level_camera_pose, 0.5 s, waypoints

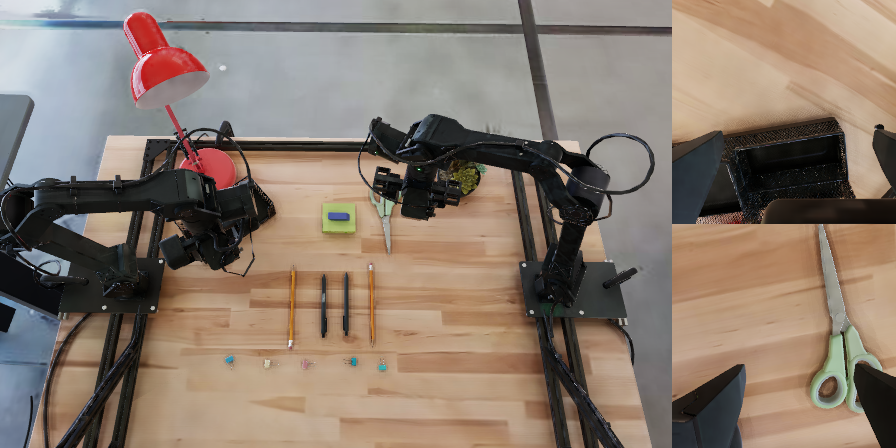R 162 917 467, 0 100 -1, -98 0 21, 57. L -244 917 363, 1 100 1, -87 1 -49, 79. Camera 1029, 0 91 41, 100 0 0
R541729367500600499402500521057 L439729341501600501413501451079

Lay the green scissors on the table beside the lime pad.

R565729354500600499419500559058 L439729341501600501413501451080
